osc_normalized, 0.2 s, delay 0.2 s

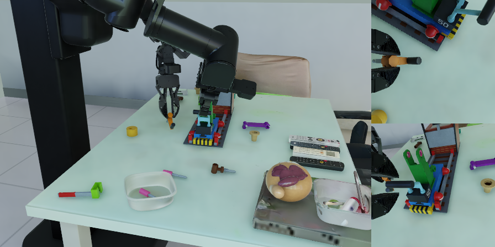R 393 -30 168, -30 66 -69, 4 -71 -70, 26. L 234 79 89, 11 -17 -98, -84 -54 0, 20. Camera 648 -1114 556, -26 89 -37, 96 28 0

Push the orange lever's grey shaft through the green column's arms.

[0.000, 0.000, 0.000, 0.000, 0.000, 0.000, 0.49, -0.020, -0.140, -0.010, 0.003, 0.001, 0.068, 1.00]
